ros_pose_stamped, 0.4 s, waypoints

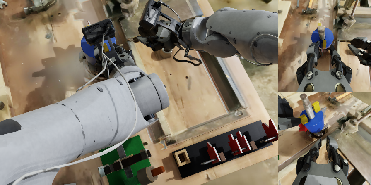R 604 -81 126, 49 71 -50, 82 -57 0, 15. L 566 23 161, 81 12 -57, 15 -99 0, 30. Camera 223 42 798, 30 -9 -95, -29 -96 0
right_pose: {position: {x: 0.6040, y: -0.0806, z: 0.1258}, orientation: {x: -0.769, y: -0.400, z: -0.441, w: 0.232}}
right_gripper: {position: 0.0154}
left_pose: {position: {x: 0.5665, y: 0.0231, z: 0.1605}, orientation: {x: -0.885, y: -0.065, z: -0.461, w: 0.033}}
left_gripper: {position: 0.0303}

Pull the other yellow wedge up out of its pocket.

right_pose: {position: {x: 0.6041, y: -0.0811, z: 0.1255}, orientation: {x: -0.769, y: -0.401, z: -0.440, w: 0.233}}
right_gripper: {position: 0.0164}
left_pose: {position: {x: 0.5827, y: 0.0260, z: 0.1456}, orientation: {x: -0.885, y: -0.065, z: -0.460, w: 0.033}}
left_gripper: {position: 0.0000}
